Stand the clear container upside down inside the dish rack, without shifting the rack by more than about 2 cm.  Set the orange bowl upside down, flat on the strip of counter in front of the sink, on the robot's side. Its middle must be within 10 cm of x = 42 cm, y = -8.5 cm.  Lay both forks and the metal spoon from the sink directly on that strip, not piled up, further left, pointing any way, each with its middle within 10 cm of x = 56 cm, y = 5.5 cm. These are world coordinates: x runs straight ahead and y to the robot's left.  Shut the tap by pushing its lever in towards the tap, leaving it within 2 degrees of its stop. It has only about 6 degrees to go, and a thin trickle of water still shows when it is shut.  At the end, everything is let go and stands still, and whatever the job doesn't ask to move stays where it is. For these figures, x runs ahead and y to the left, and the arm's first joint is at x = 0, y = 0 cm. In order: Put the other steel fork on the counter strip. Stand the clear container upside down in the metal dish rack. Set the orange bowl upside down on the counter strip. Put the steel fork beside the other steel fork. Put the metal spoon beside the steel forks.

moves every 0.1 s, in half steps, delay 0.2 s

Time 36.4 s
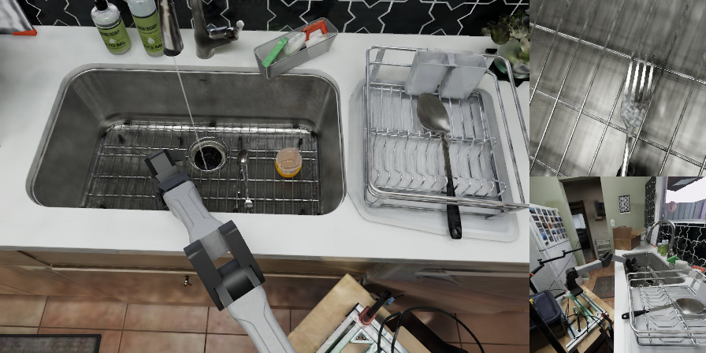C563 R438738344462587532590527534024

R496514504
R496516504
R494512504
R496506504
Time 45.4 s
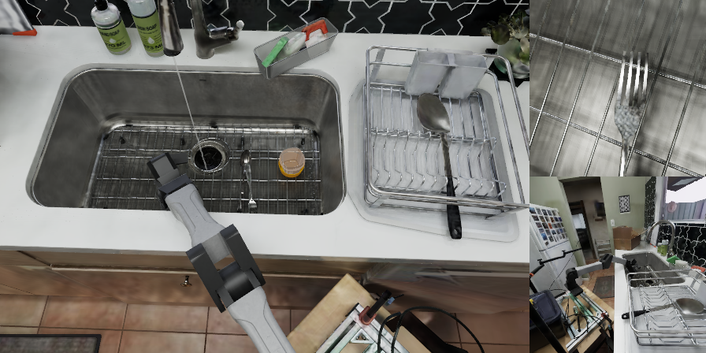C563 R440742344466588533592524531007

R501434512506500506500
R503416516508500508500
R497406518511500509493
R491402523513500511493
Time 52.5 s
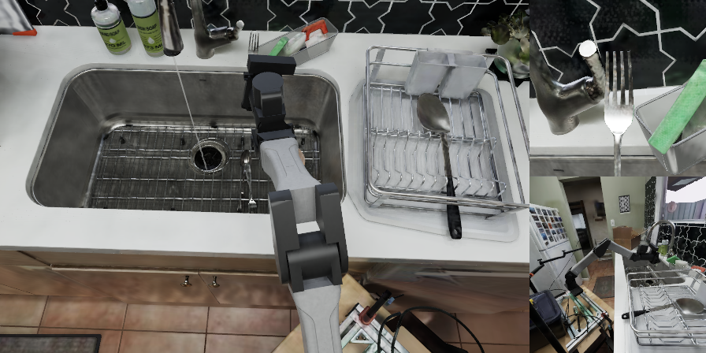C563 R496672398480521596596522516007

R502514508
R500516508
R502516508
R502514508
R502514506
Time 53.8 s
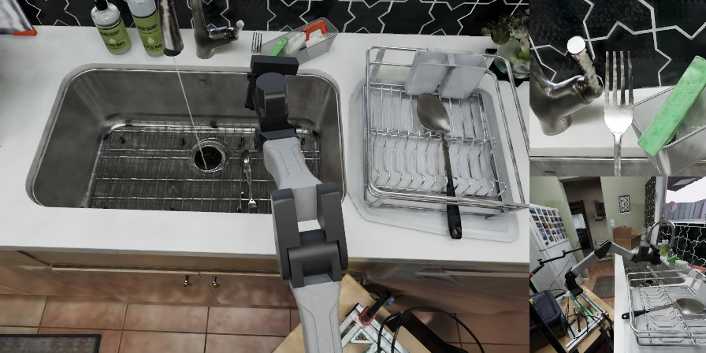C563 R497674399480520596596522516007

R498498504
R494498508
R491494523
R488496531
R478494539
R474494540498500498493
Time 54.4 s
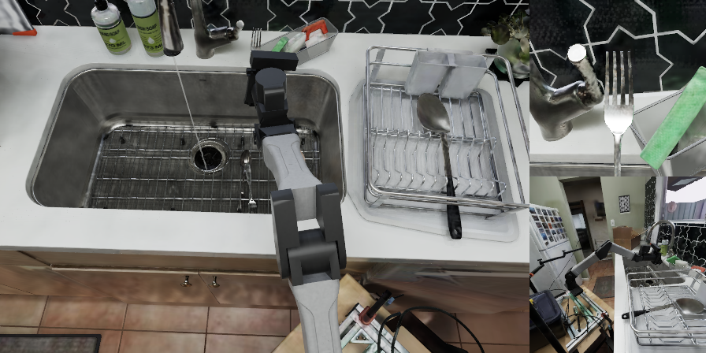C563 R496673402480520596596522516007

R480494529
R473494514502500500493
R464496504500498500493
R464500498
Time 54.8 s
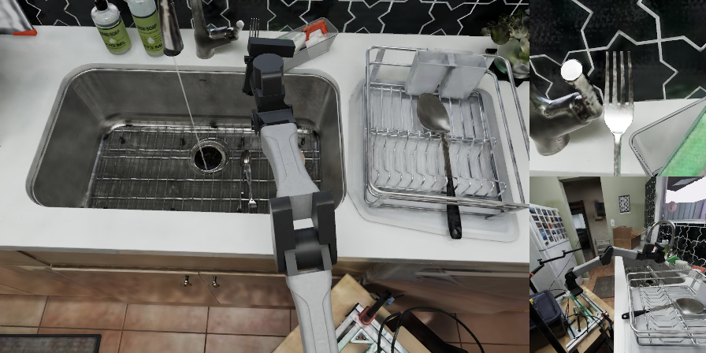C563 R495672409480522596596522516007

R462504494
R463508492500496500493
R465510492
R469510492
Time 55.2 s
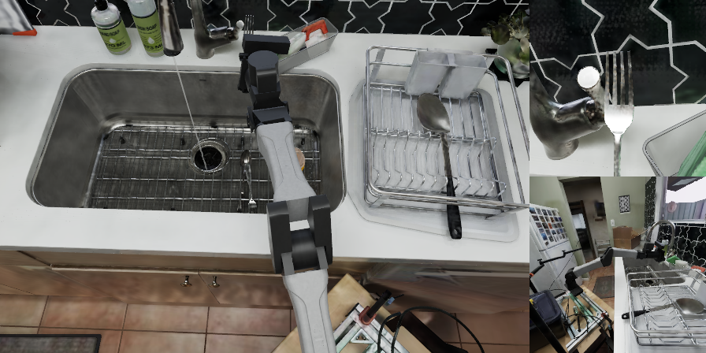C563 R492671409478521595596522517007

R467512490
R461514488496496500493
R459516488
R463514488
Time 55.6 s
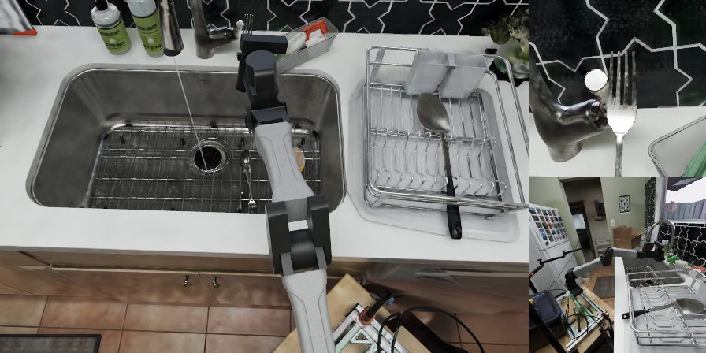C563 R491670409478520595596521518007

R467514490
R471512492
R473512492
R471512492
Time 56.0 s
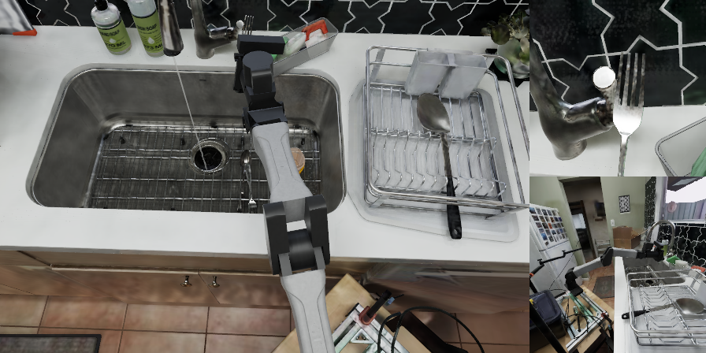C563 R490670409477520595596521518007

R473512492
R476512493
R482512493
R490510497
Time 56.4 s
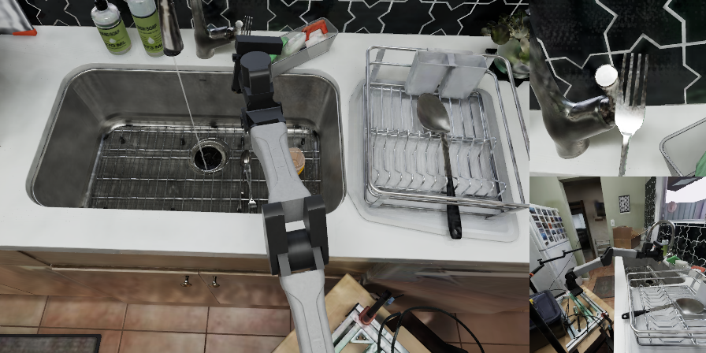C563 R488671408477521595596521519007

R500510498
R502510498
R502508498
R502508498
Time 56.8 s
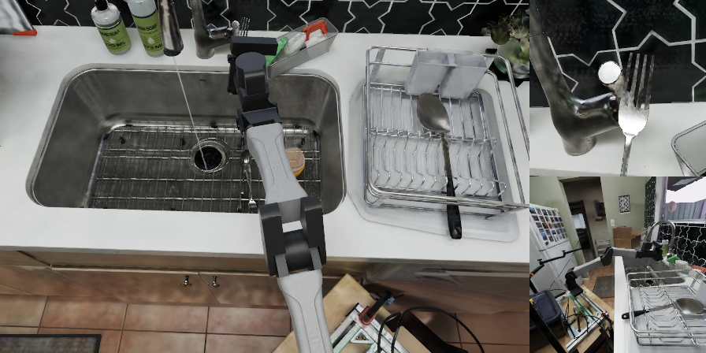C563 R486671408476521595596521519007

R502504500
R504498502
R504496502
R504496502
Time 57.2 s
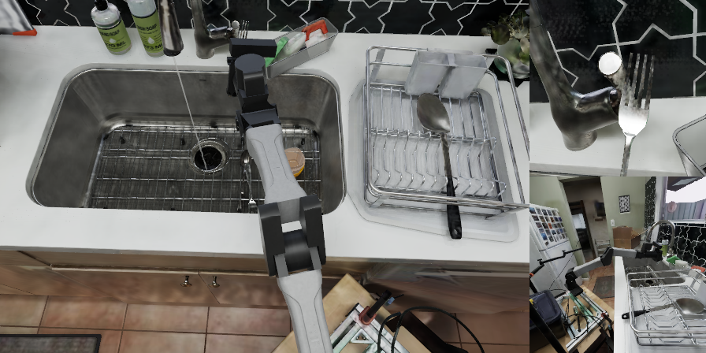C563 R486672407476522595596521519007

R504496502
R504496502
R504496502
R504496502
R504496502
R504496502
R504496502
R502496502
R506496498
R510496493
R519500481
R530482472
R539440454506498498493
R545398443514494495493
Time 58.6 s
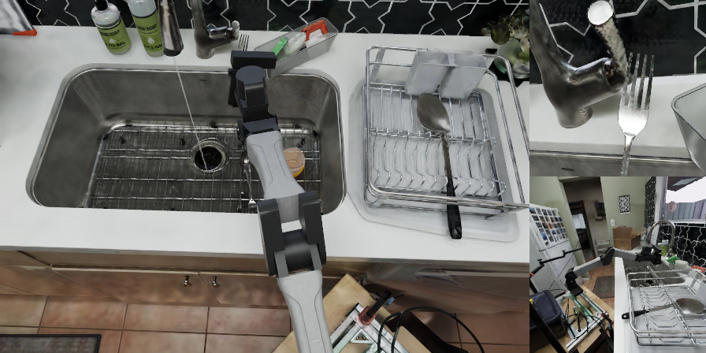C563 R486681406475525594596522519007

R535378454518494495493
R503384454515486489493
R475410443511478481493
R466434438507474480493
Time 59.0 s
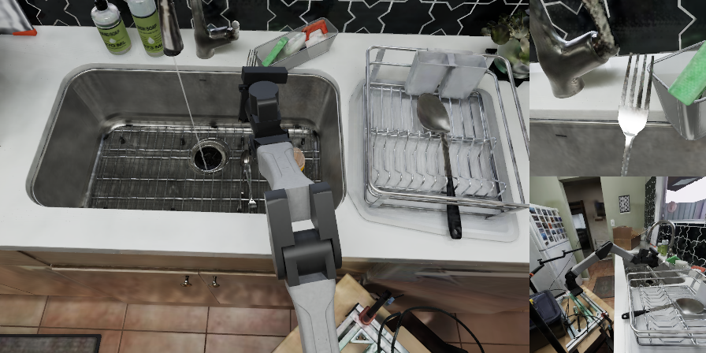C563 R492684396474529592596521520007

R452442433507470478493
R440440427507466476493
R442432433509468477493
R442428433511468477493
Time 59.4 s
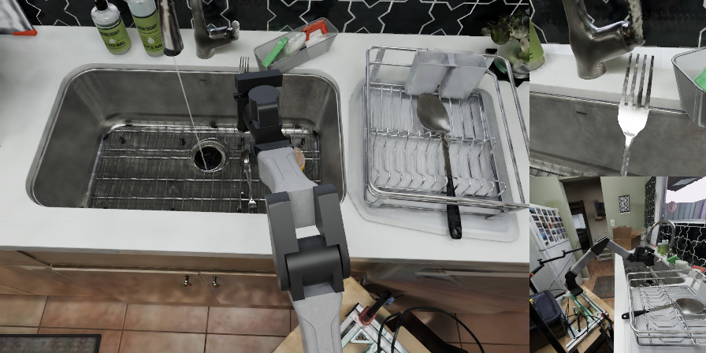C563 R489681386466534588594514531007

R446428431511468477493
R452436435509470479493
R450440431509470477493
R450442427509468477493
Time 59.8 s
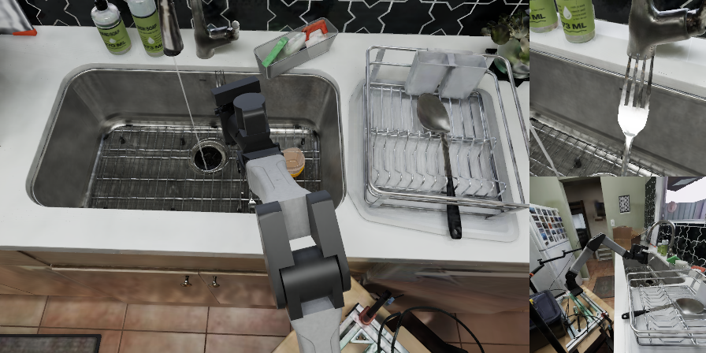C563 R482679377457539582589506544007

R454444433509470477493
R452440433509468479493
R454442429509468477493
R458444434511470479493
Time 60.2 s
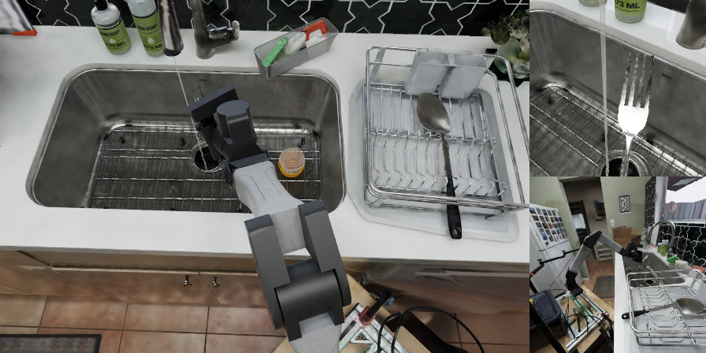C563 R473678364449547572581498559007

R452444435511470479493
R448448431509468479493
R452450437509470481493
R448452437511470481493
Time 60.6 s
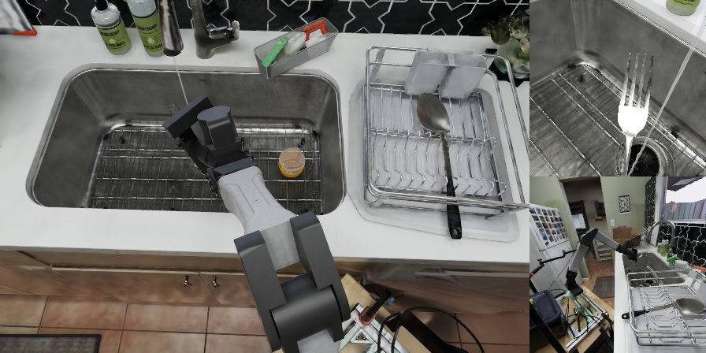C563 R467677355444553563571492570007

R446454437509468481493
R449454443509472481493
R441452447511470483493
R433442456513470483493
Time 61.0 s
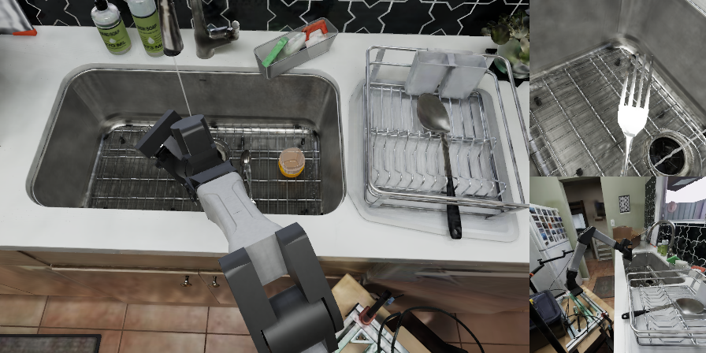C563 R459678345441562552559488580007

R434434468517472487493
R426434474519472487493
R428448472515474485493
R430462474513474483493
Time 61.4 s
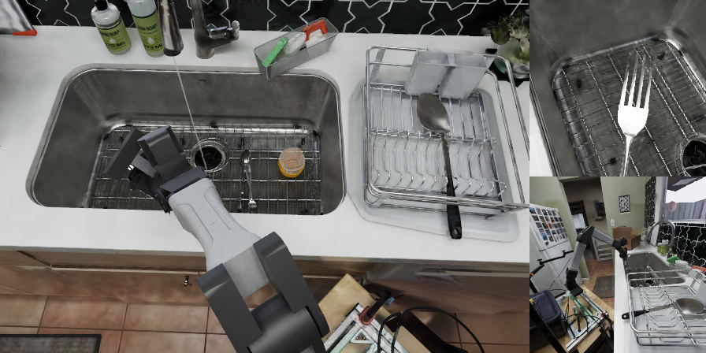C563 R447678333440570538541486590007

R426480474511474481493
R428500470507474478493
R430506470505476478493
R426502472507474480493
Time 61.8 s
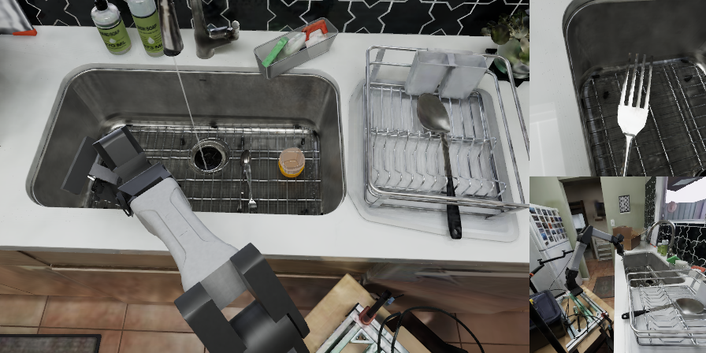C563 R436673327439573531527483595007

R424494474509474479493
R424490474511474481493
R428494476511476483493
R439500482509478485493
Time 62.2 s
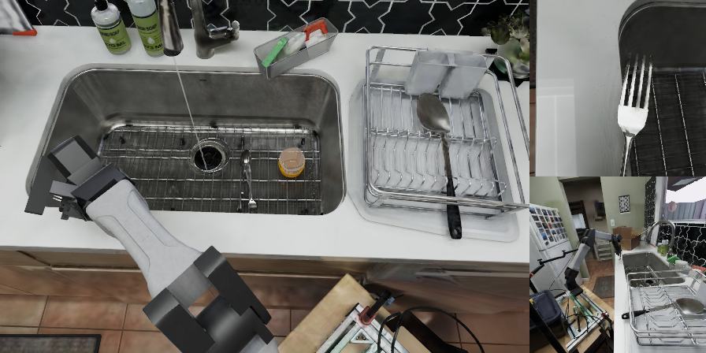C563 R423676319446582518509485598007

R451502487509482487493
R472500500510488491493
R482504505510492495493
R488506507510494495493
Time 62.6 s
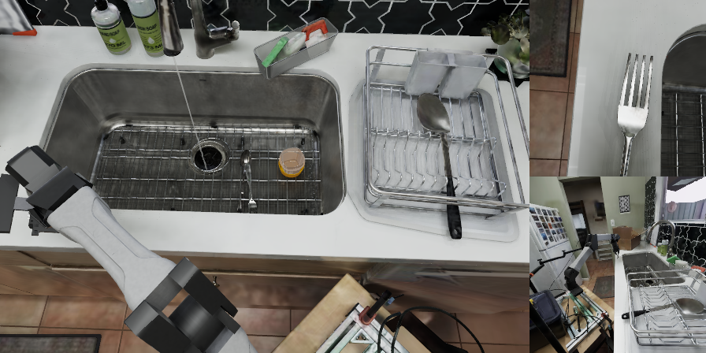C563 R412678314450586511496486599007

R492506504510496495493
R494510502508498496493
R496512502508498498493
R498518502506498496493
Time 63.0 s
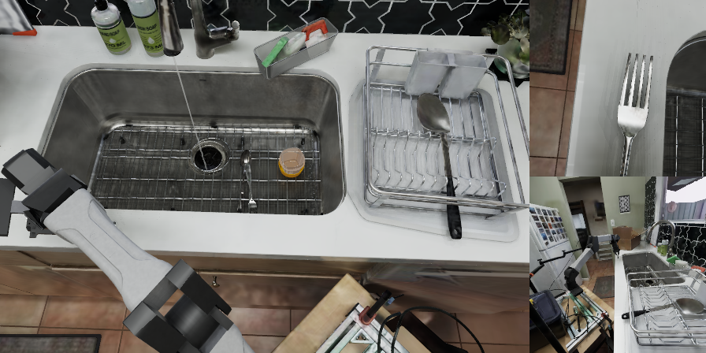C563 R411679314451586511494484599007

R508520496504498492493
R508518498504498494493
R508522498504498494493
R506518496504498494493
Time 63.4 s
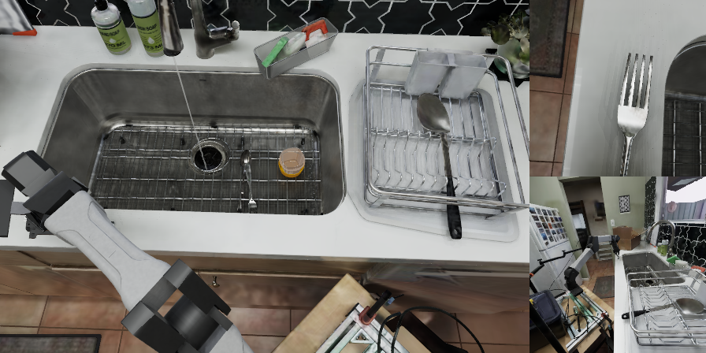C563 R409680315450586512494483598007

R504504498506498496493
R502498500506498496493
R506496498506498496493
R504494500506498496493
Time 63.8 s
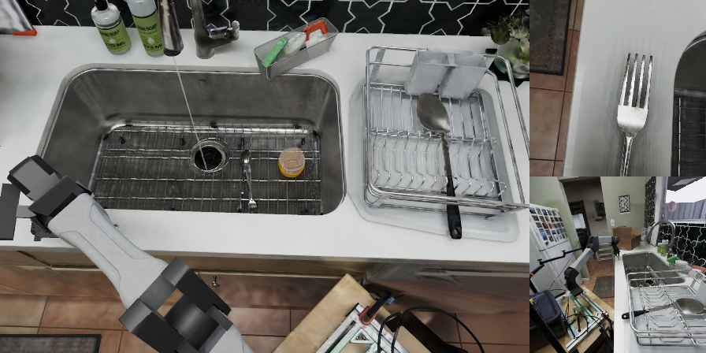C563 R410684315450586511494484598007

R504494498506498496493
R504492500506498496493
R504492498506498496493
R504492498
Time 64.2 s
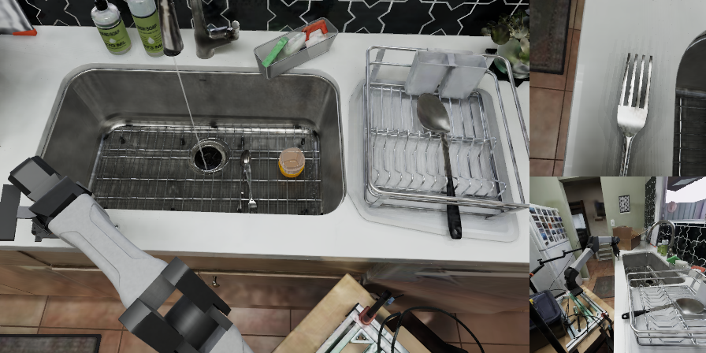C563 R410685314451586511494483598007

R502490500
R502488500
R500486502
R502486502
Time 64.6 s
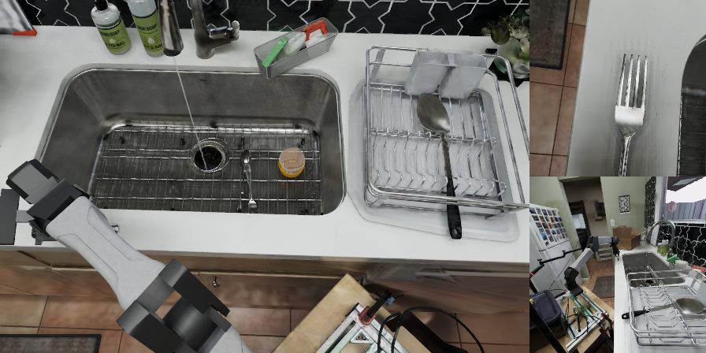C563 R410685314452587512492482598007

R500486502
R500488502
R498488502
R498488502
R498488502
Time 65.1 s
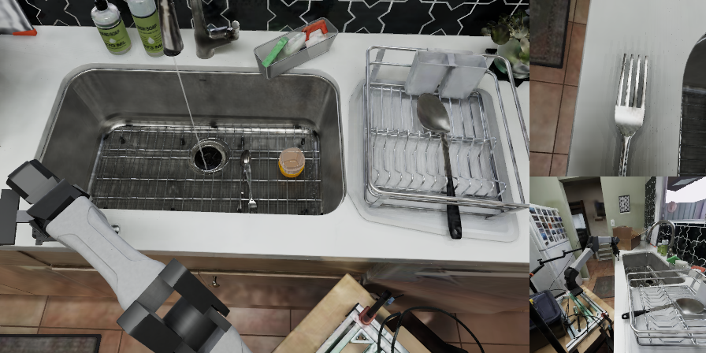C563 R410685314453587512492482598007

R498488502
R498490502
R498494500
hold
hold
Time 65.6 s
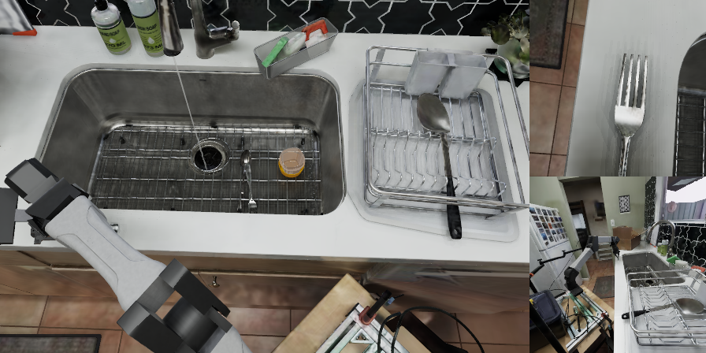C563 R410684314453587513492481598007

hold
R500500502500500502524
R500500502500500502524
R500500502500500500521
R500504502
R500506502
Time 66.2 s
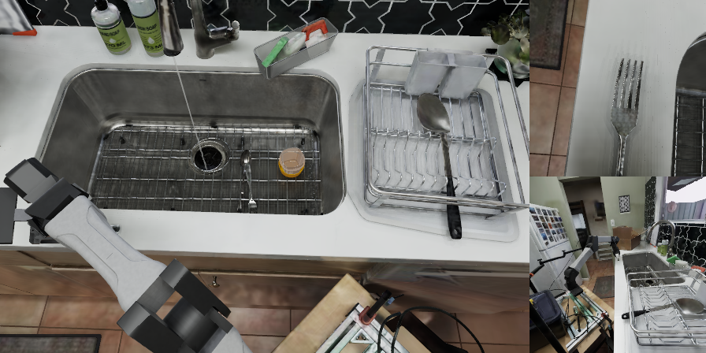C563 R410683314452587513492481598031

R500506502
R500506502
R498506502
R498506502
R498508502
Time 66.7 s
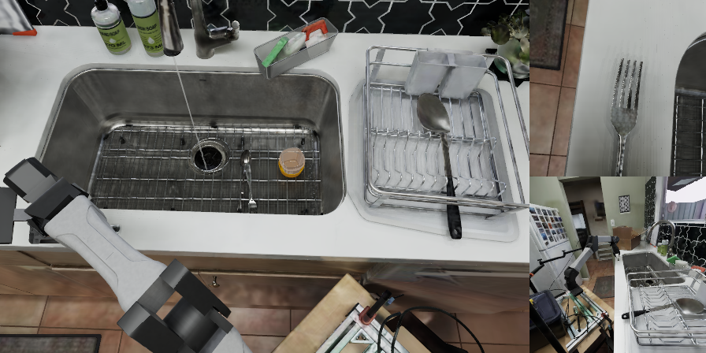C563 R410683314452587513492481598031

R500514500
R502516500
R502516500
R502514500
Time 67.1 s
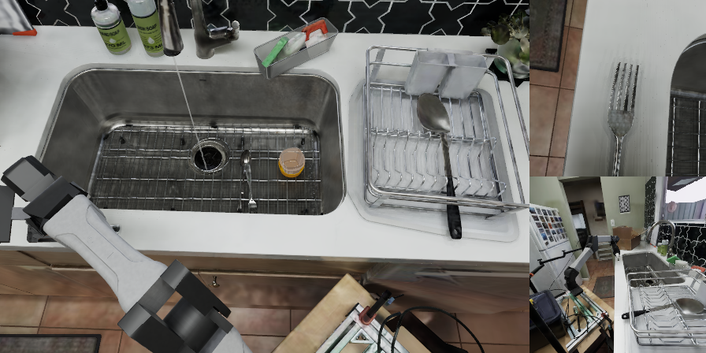C563 R410682314451586514492480598031

R502514498
R502514498
R502514498
R502514498
R502512498
R502510500
R500504500
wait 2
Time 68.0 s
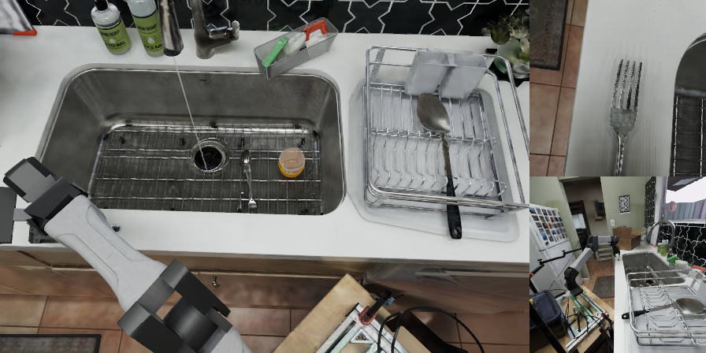C563 R410683314452587513492481598031

hold
hold
hold
hold
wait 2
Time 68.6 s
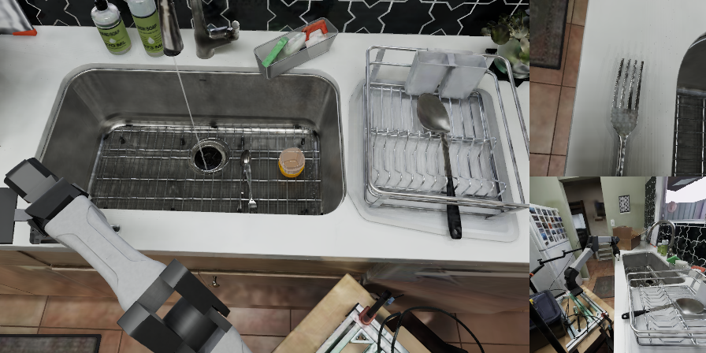C563 R410684314452587513492481598031

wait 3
R502496498
R502490498
R502482496
R500472496
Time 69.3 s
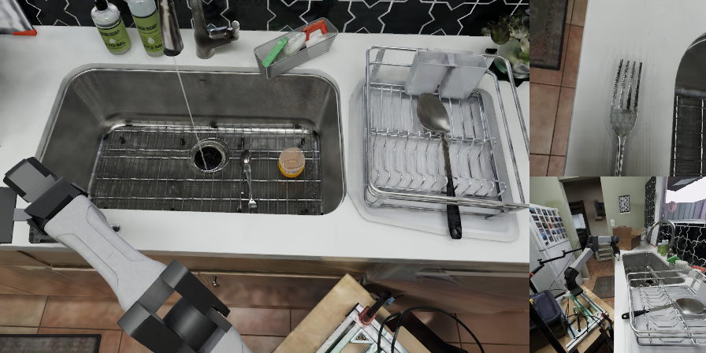C563 R410683314452587513492481598031

R498458498502502506500
R496452500505502510500
R517432509505508518500
R539408516505516526500
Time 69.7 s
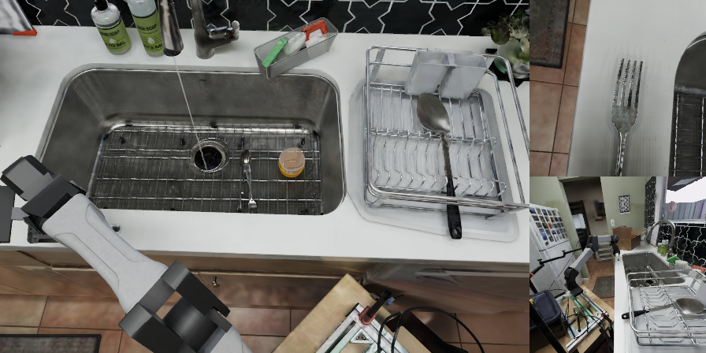C563 R410682314453587513492482598031

R561406522503524524500
R576414538503532520500
R582440539499534516500
R563468522496526508500
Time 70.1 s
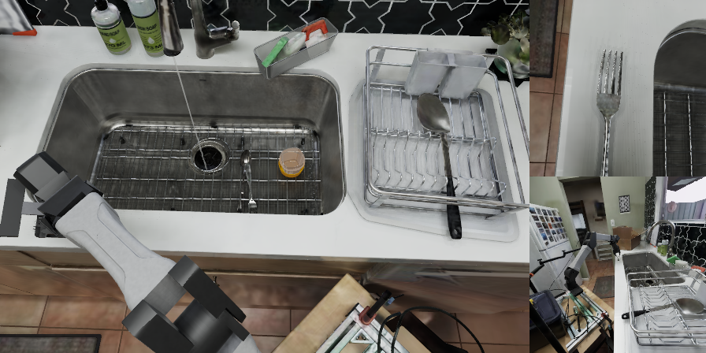C563 R414679316449584517498479598031

R565482518494526506500
R569480522498530508500
R578472528499534510500
R564458524502528508500
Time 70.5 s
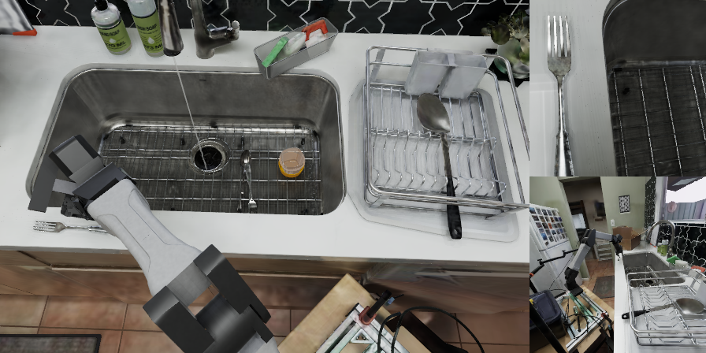C563 R427678323448582524515481597031

R568456530503530510500
R570460530503532510500
R578466530501534510500
R563466522502528508500
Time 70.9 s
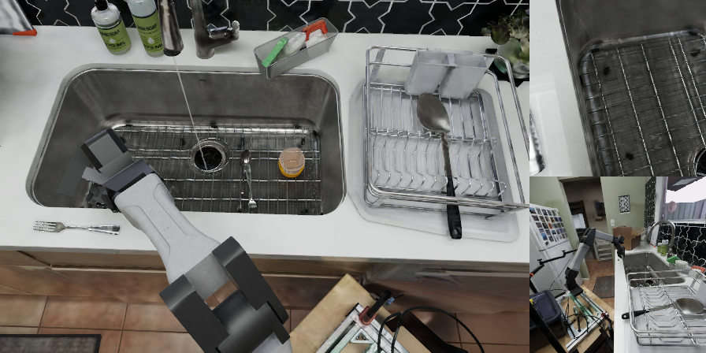C563 R437679328451582530529482594031

R568468524502528508500
R570468526502530508500
R578468530502534508500
R564466524502528508500
